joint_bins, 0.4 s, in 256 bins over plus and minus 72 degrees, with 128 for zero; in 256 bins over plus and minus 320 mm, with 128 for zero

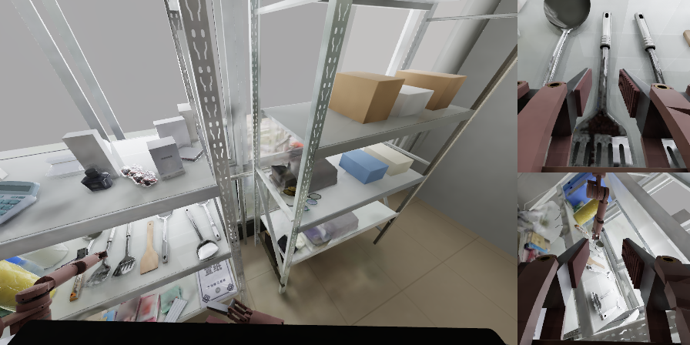R joints -106 101 39 -77 143 22 141, 199 126 225, 27 96 -3, 52 -12 85, 37. L joints -53 -66 96 -93 40 31 -96, 443 708 51, 66 32 -68, 43 -90 0, 31. Torso joints 406. Base. Camera 58 -1 811, 79 1 -61, 1 -100 0

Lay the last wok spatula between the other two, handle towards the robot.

128 128 128 128 128 128 128 121 133 133 128 118 122 133 130 100 128 128 128 128
